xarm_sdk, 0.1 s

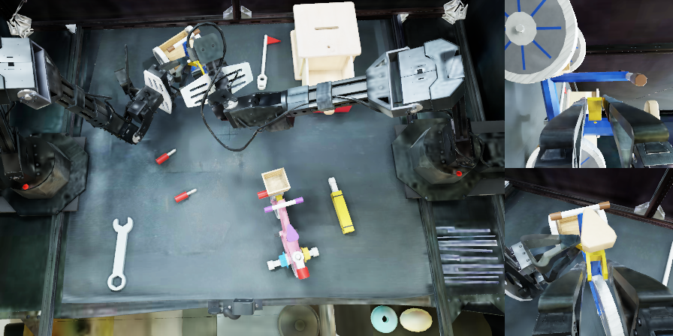R 196 69 142, 79 33 -51, 38 -92 -1, 21. L 239 118 97, 85 -53 -6, 5 -3 100, 16. Camera -290 -27 914, 30 0 -95, -3 -100 -1
right.set_servo_cartesian([196.2, 68.7, 141.8, -178.9, -59.1, 21.6])
right.set_gripper_position(303)
left.set_servo_cartesian([239.1, 118.0, 96.6, 93.6, -0.1, 57.9])
left.set_gripper_position(224)

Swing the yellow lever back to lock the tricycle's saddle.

right.set_servo_cartesian([201.3, 65.9, 141.8, -179.2, -59.3, 21.1])
right.set_gripper_position(0)
left.set_servo_cartesian([221.2, 114.3, 96.8, 93.6, -0.1, 55.9])
left.set_gripper_position(179)
